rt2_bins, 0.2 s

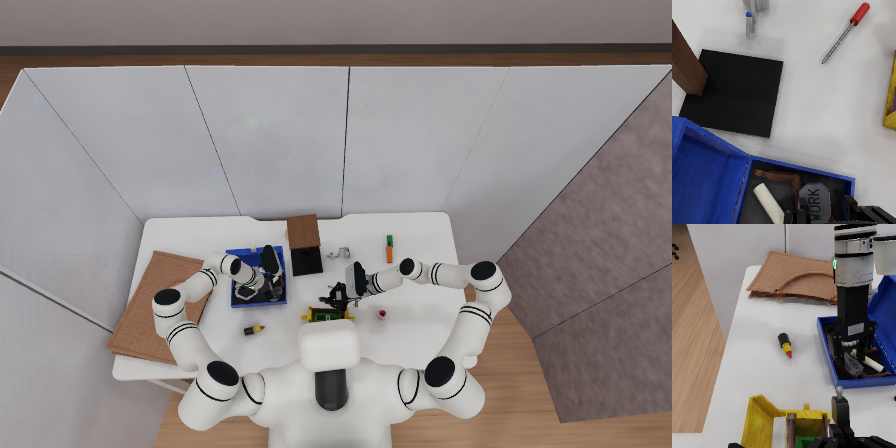R 300 2 166, 0 70 -71, 100 0 0, 4. L 376 185 53, 9 -30 -95, -95 -32 1, 38. Camera -106 12 1395, 49 -3 -87, -3 -100 2

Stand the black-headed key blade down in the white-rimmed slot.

0 128 128 128 128 128 128 255 120 123 162 115 125 120 104
